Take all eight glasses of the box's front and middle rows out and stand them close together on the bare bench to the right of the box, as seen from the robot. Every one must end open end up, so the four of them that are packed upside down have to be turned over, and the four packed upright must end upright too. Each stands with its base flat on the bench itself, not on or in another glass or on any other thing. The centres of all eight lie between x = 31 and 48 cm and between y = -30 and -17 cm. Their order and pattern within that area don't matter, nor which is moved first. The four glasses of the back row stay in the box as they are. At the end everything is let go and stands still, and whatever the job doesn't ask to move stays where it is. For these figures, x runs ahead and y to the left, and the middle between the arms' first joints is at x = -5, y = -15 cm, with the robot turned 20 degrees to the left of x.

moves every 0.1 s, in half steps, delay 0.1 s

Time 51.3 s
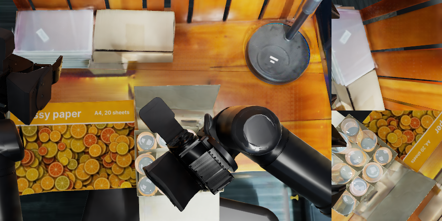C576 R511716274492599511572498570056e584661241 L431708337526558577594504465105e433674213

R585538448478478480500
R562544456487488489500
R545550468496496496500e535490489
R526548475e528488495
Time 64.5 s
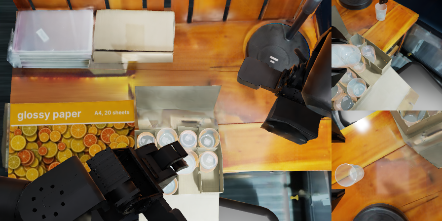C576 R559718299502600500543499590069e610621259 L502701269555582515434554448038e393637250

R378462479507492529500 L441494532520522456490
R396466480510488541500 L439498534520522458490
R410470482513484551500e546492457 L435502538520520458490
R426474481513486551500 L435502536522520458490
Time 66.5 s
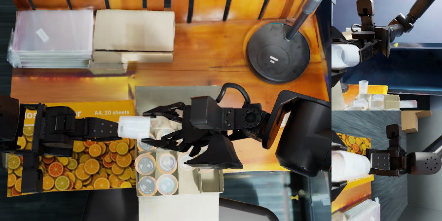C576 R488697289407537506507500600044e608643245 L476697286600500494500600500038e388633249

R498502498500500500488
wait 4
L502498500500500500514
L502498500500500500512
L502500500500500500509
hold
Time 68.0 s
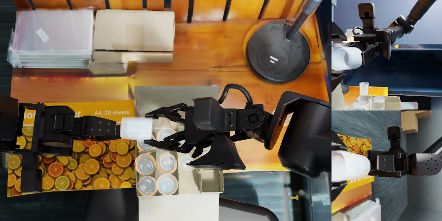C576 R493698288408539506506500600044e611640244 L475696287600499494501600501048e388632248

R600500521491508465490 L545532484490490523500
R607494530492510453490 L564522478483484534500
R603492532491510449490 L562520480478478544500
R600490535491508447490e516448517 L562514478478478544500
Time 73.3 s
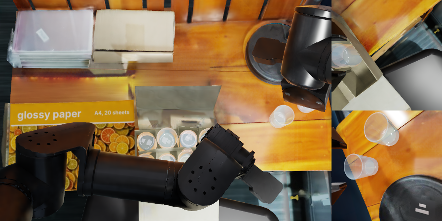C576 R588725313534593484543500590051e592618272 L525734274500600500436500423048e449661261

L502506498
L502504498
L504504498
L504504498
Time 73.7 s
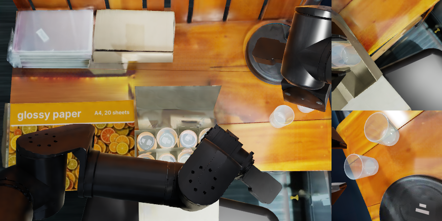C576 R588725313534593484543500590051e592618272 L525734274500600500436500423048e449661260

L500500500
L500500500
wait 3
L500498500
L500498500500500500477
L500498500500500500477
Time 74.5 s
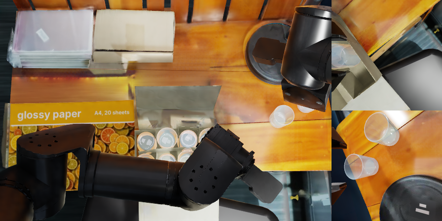C576 R588725313534593484543500590051e592618272 L525734274501600500436500423042e449661260

L500500498500500500484
L500500498500500500488
L500500498500500500488
L500500498500500500488
L498476496
L497452494
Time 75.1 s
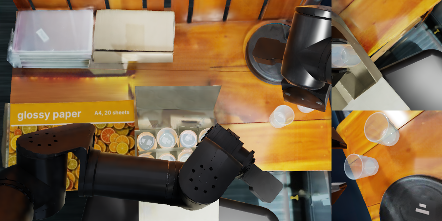C576 R588725313534593484543500590051e592618272 L525733273500600499436499423038e449660262

L504418502
L504396502
R479494494500500500519 L503394506505504493490
R457488488500500500519 L497404506507506489490e483446554
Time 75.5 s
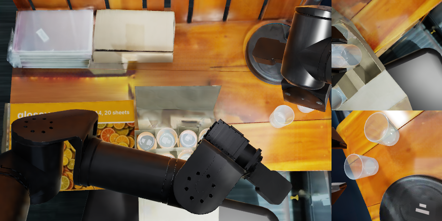C576 R588724312535592484543500590056e591618272 L525714273501600500436501423038e445655267

R420478481500498502514 L479428510512512475490e429462533
R399474475 L465444515519520462490
R381470469501496514500 L448468507518522456490
R372468466504494526500e504498500 L446478505518524452490
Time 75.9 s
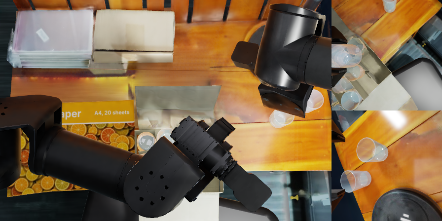C576 R570719307533593485542500591070e591618273 L518703277526596511430526433038e425648267

R387472470510492543500e546490482 L438486506518524452490
R408472479513490553500 L441484512519524450490
R422472479513492555500 L437488512520522452490
R417476474513490555500 L435488516520522454490
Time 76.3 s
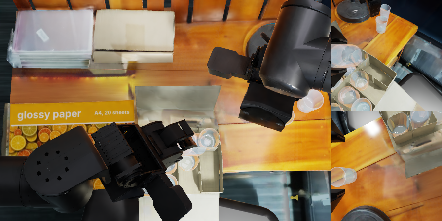C576 R550713302500600494535505593070e600617267 L506701279562577515436561453038e394638251

R417476474513488555500 L431496516520522456490
R419476473513488553500 L428498521520522456490
R421476473513490553500 L428502521520522458490
R421476471513490555500 L426500525522520456490
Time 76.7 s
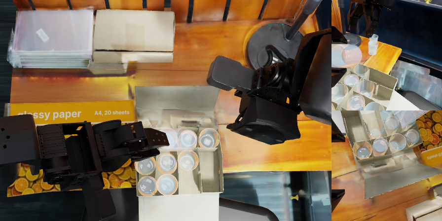C576 R532708298461592503525507597070e613619256 L494698281587548511456586474038e382626243

R425478469511490553500 L428500525522520456490
R425480469511490553500 L428502523520522458490
R425480469511490553500 L430500525520522458490
R427484471511490553500 L428500527518520460490
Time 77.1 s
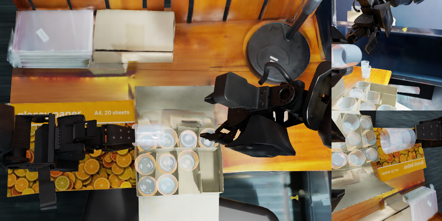C576 R515701293428569507514505599070e618625247 L480696284599513500487599494038e384628245

R423484473511492551500 L450500525512512475490
R419484471509492549500 L472500521507504489490e515520507
R414492480505494534500e457568496 L507498509504502496490e510516501
R415502492502496518500e451560509 L530498503
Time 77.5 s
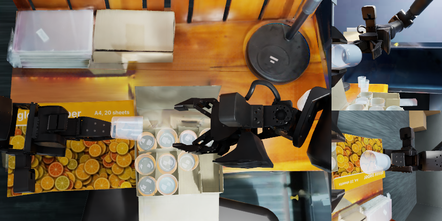C576 R499698288409542506507500600070e614635244 L473697287600502494498600500038e387632248

R430498501501498510500 L526496500
R450498503 L510496499
R476500504500500500461 L504496502
R492500501500500500461 L504496502
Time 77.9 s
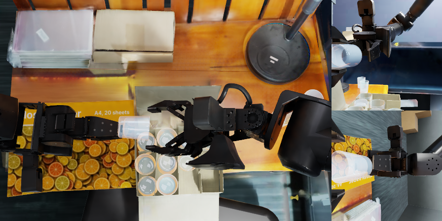C576 R488697288407538505506500600059e608642246 L476697287600501494499600500038e388634248

R500502502500500500472 L504496502
R498500500500500500488 L502496502
R498500500500500500488 L502496502
R498500500500500500488 L502496502
L502496502
L502496502
L502496502
L502496502
L502496502
L502496502
L502496502
hold
L502498500500500498514
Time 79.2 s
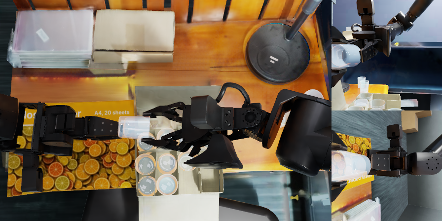C576 R488697289408538506506500600044e608642246 L476697287600501494499600500038e388634248

L502498500500500498512
L502500500500500500509
L498504498
L498504498
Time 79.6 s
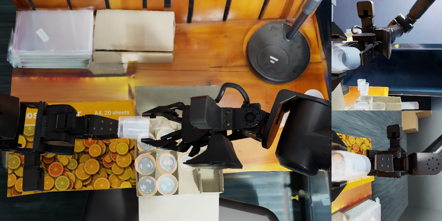C576 R488697289408538506506500600044e608642246 L477696287600499494501600501048e388634248

L496504498
L496504498
R526500498 L474506498
R550500499500500498490 L452508499498498504500
R580506513494506478490 L431516490490490525500
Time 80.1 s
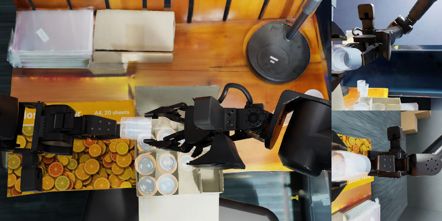C576 R493698288408538505506501600044e611639246 L473695287600499495501600501049e386631246

R593504525490508463490 L426520481482482542500
R594494537492508453490 L431516470478478544500
R590492540491510447490 L438514464478478546500
R584488542491510447490 L440514461478478546500
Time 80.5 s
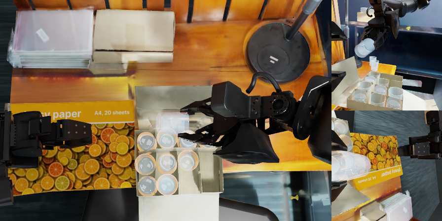C576 R512701293427568506515508599044e617629247 L459699284594532509470594485049e378618237

R585488544491508447490e491458537 L440514459478478546500
R585488544491508445490e478466546 L440516457476480546500
R580488543489510447490 L440514457476478544500
R583490544489510447490 L450512464485486530500
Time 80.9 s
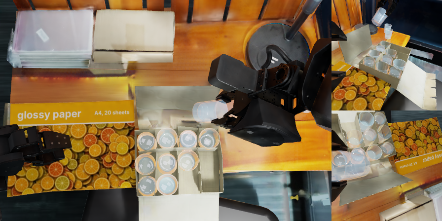C576 R531701299460592501525510596044e613620256 L446702278576563516445575463049e373604227

R586492544491510445490 L461510468492494517500
R586496540489510445490 L474510482495496509500
R586496540487510445490 L489506489
R590498542489512443490 L495504492
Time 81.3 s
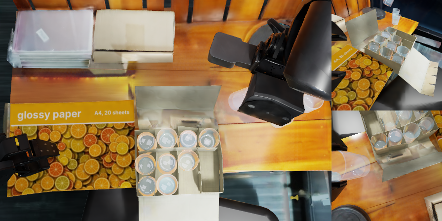C576 R549702306499600493535507593044e601613268 L441702275571568516442570460049e373598224

R592496542489512443490 L493504493
R598504541492508453490e428450541 L493506493
R609510546494506460490e444458527 L493506493
R598524541498506476490 L493506493
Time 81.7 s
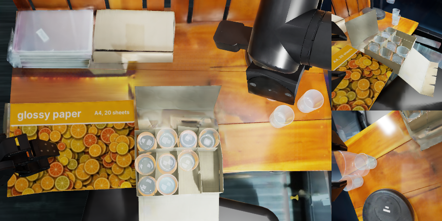C576 R568703313531594484542502591044e588608276 L442702275571568516442570459049e373598224

R573540531501502492490 L493506493
R541560512 L493506493
R524574502 L493504495
R508582495 L494502497
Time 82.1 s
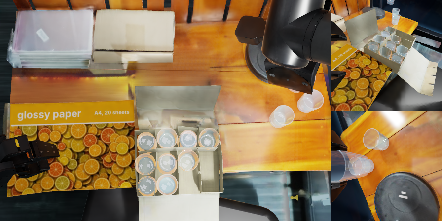C576 R577714318534593485542500591044e584612276 L441703274571569516442570459049e373598224

R503584494 L498502498
R502582496
R504580496
R503560494
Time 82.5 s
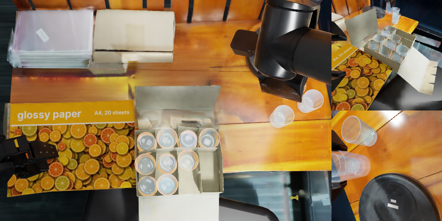C576 R577730318534593485542500591044e579622276 L441703274571569516441570459049e373598223

R503540494
R502518498
R502506500
hold
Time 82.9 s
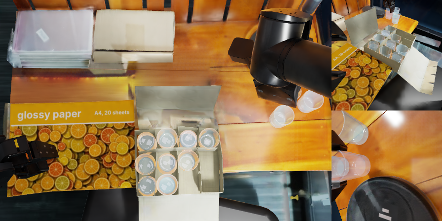C576 R578736317534593484543500591044e576627274 L441703274571569516441570459049e373598223

hold
hold
hold
R502498500500500500514
R502498500500500500507
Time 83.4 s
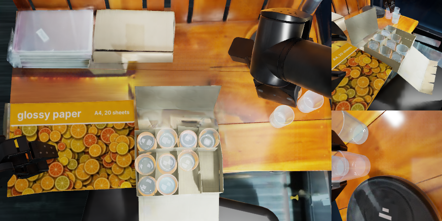C576 R578736318534593484543500591045e576627274 L441703274571569516441570459049e373598223

hold
hold
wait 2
R496478502500500500505
R492454505500500500505
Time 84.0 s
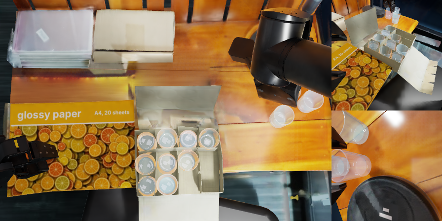C576 R578734317534593483543501590052e577625275 L441703274571569516441570459049e373598223

R482434506502502502500
R474424504
R461438492505502506500
R452454480505504508500
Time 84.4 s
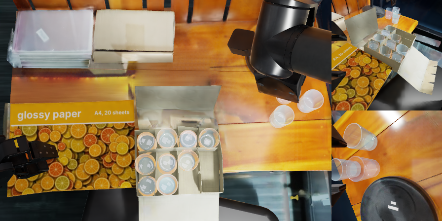C576 R574721317533593485544499590055e581619276 L441703274571569516441570459049e373598223

R429476454505506510500
R412490442507506511500
R392502420504508518500
R385504412504510520500
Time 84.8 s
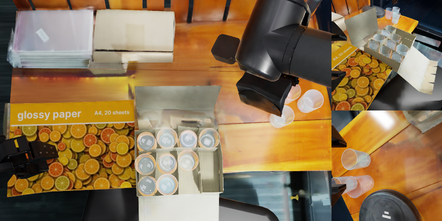C576 R558718306527596488548497588055e585621274 L441703274571569516441570459049e373598223

R383498413506510518500
R379498407508512517500
R372498398508514517500
R363498390508514519500
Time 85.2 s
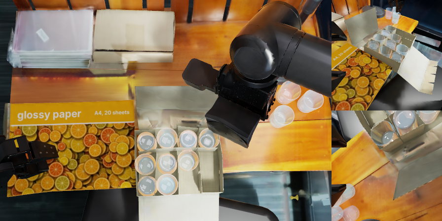C576 R538718292516598493554497584055e585628272 L441703274571569516441570459049e373598223

R367498388506514518500e493518495
R390504394503508514500e485524493
R408502418507506509500
R408502418503506512500
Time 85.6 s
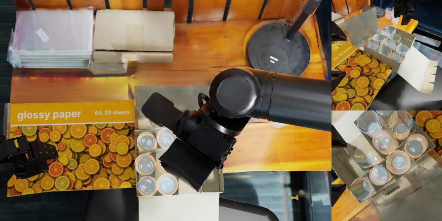C576 R514717273506600499562498579055e583633269 L441703274571569516441570459049e373598223

R428514434501504510500
R445524445501502506500
R465544465
R475560474498500504500
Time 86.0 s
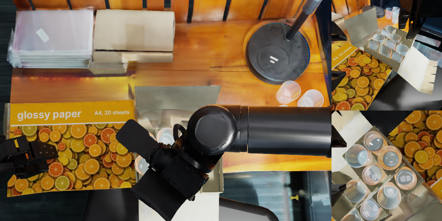C576 R502722263501600501563499578055e578640267 L441703274571569516441570459049e373598223

R491558489
R499544492
R498524496
R500508496
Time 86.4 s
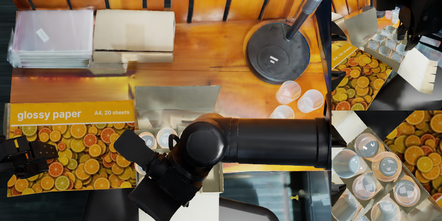C576 R502731262500600500564500577055e575644264 L441703274571569516441570459049e373598223

hold
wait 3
R496506496
R494512497
R496512498
